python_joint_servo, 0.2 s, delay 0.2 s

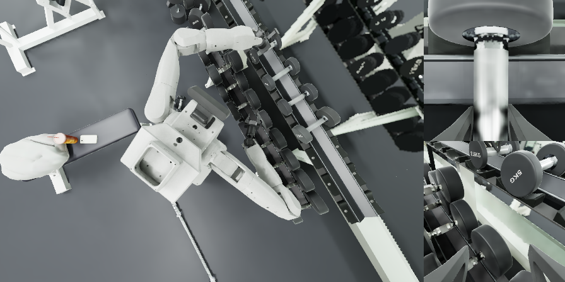R joints 0 -86 46 140 -41 11 -38, 414 -205 744, 90 42 -9, 43 -87 24, 57. L joints 91 28 -95 -70 111 43 -25, 839 28 810, 59 -26 -76, -41 -91 0, 32. Torso joints -591. Base. Camera -20 -115 1708, 10 4 -99, 62 -79 4
right.servo_j([-0.004, -1.507, 0.795, 2.448, -0.721, 0.197, -0.657])
right.gripper.move(0.057)
left.servo_j([1.592, 0.481, -1.656, -1.222, 1.939, 0.751, -0.443])
left.gripper.move(0.032)
torso.move(-0.591)
base.move(0.000, 0.000, 0.000)

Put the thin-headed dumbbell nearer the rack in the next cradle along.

right.gripper.move(0.058)
left.servo_j([1.564, 0.470, -1.674, -1.204, 1.931, 0.751, -0.424])
left.gripper.move(0.000)
base.move(0.000, 0.000, 0.001)
